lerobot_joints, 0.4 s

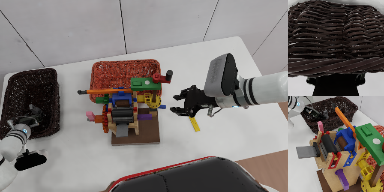R joints 23 99 -76 -123 -111 -100 163, 325 -108 268, 34 58 -74, 86 -51 0, 35. L joints -19 -80 135 69 174 21 284, 480 405 65, 72 8 -69, -11 99 0, 45. Camera 112 38 792, 44 -10 -89, -21 -98 0
{"right_j1.pos": 22.7, "right_j2.pos": 98.8, "right_j3.pos": -76.2, "right_j4.pos": -122.9, "right_j5.pos": -110.6, "right_j6.pos": -100.4, "right_j7.pos": 163.2, "right_grip.pos": 59, "left_j1.pos": -19.3, "left_j2.pos": -79.7, "left_j3.pos": 135.4, "left_j4.pos": 69.5, "left_j5.pos": 174.0, "left_j6.pos": 20.7, "left_j7.pos": 283.6, "left_grip.pos": 76}

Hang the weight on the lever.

{"right_j1.pos": 22.7, "right_j2.pos": 98.8, "right_j3.pos": -76.2, "right_j4.pos": -122.9, "right_j5.pos": -110.6, "right_j6.pos": -100.4, "right_j7.pos": 163.2, "right_grip.pos": 61, "left_j1.pos": -20.2, "left_j2.pos": -81.2, "left_j3.pos": 135.5, "left_j4.pos": 65.7, "left_j5.pos": 174.6, "left_j6.pos": 18.3, "left_j7.pos": 284.1, "left_grip.pos": 75}
